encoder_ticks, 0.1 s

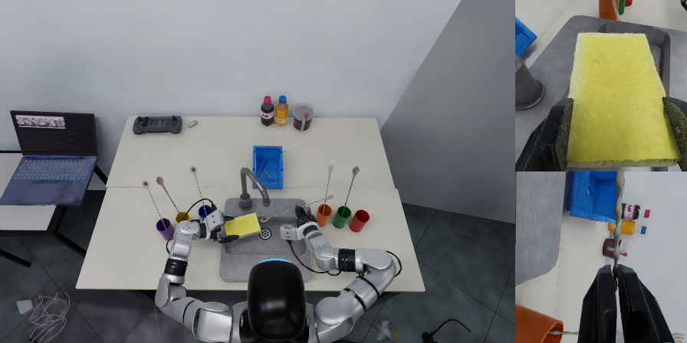R joints -79 -67 90 -37 10 58 -12, 369 -97 152, 90 26 -35, 32 17 93, 4. L joints -31 51 -8 2 -29 22 -70, 307 114 128, 25 -88 -40, -96 -28 1, 58. Camera -86 32 1086, 54 1 -84, 0 -100 -1
1145,1287,3068,1625,2165,2706,1913,4,1691,2624,1962,2076,1715,2304,1257,58

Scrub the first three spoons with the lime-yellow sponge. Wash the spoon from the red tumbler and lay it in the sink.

1033,1383,3048,1618,2273,2845,2098,0,1771,2691,2059,2160,1682,2212,1169,35
